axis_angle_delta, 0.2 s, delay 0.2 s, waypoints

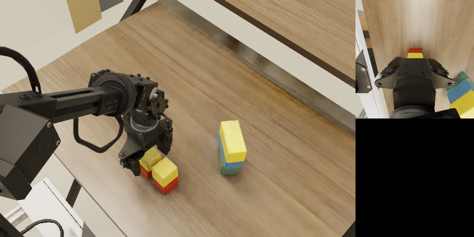R 218 73 47, -2 -1 -100, 100 -3 -2, 49. Camera 24 -187 592, 42 42 -81, 71 -71 0

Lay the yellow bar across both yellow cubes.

position: 2.1 -1.1 6.2; rotation: 0.01 0.03 -1.00 7.7; gripper: 5.0
